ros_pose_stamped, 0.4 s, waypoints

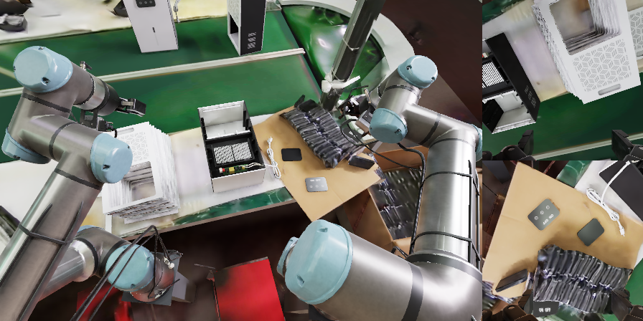R 483 -320 294, 25 9 -96, 54 81 22, 87. L 376 360 412, 47 -1 -88, 2 100 0, 88. Camera -91 6 1000, 50 3 -87, 9 -100 1
right_pose: {position: {x: 0.4829, y: -0.3203, z: 0.2937}, orientation: {x: 0.294, y: 0.946, z: 0.081, w: 0.107}}
right_gripper: {position: 0.0874}
left_pose: {position: {x: 0.3763, y: 0.3597, z: 0.4123}, orientation: {x: 0.008, y: 0.971, z: -0.003, w: 0.240}}
left_gripper: {position: 0.0876}

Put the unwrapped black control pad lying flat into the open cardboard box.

right_pose: {position: {x: 0.5345, y: -0.2180, z: 0.1242}, orientation: {x: 0.538, y: 0.843, z: 0.014, w: 0.004}}
